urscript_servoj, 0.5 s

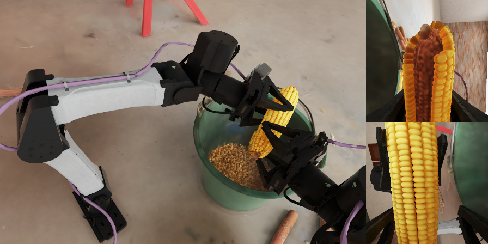R joints 42 104 82 18 -41 89, 318 102 346, 11 99 -5, -3 -5 -100, 75. L joints -14 85 74 -7 45 -75, 391 121 355, 49 -85 -22, 7 -21 98, 48. Camera 35 6 725, 40 48 -79, 77 -63 1
servoj([0.7391, 1.8094, 1.4265, 0.3190, -0.7135, 1.5534]) # right
rq_move(42) # right
servoj([-0.2450, 1.4793, 1.2907, -0.1211, 0.7783, -1.3034]) # left
rq_move(119) # left

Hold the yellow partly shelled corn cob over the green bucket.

servoj([0.7476, 1.8392, 1.4783, 0.3267, -0.6733, 1.5622]) # right
rq_move(255) # right
servoj([-0.2449, 1.4804, 1.2907, -0.1244, 0.7783, -1.2995]) # left
rq_move(241) # left
